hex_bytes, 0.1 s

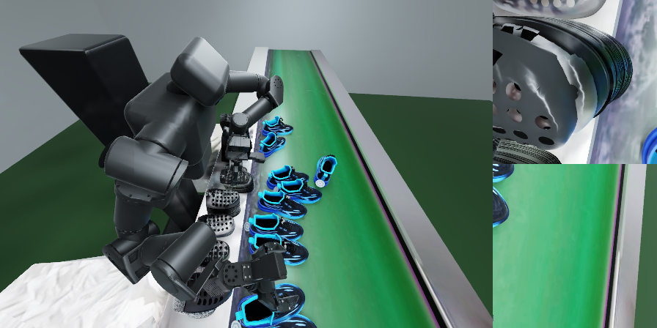R 138 573 66, 80 59 13, 13 4 -99, 108. L -72 674 487, -17 98 -1, 8 0 -100, 82. Camera 782, 0 75 66, 100 0 0

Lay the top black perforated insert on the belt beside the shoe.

8008008008008008000007F47FE7C480080080050A
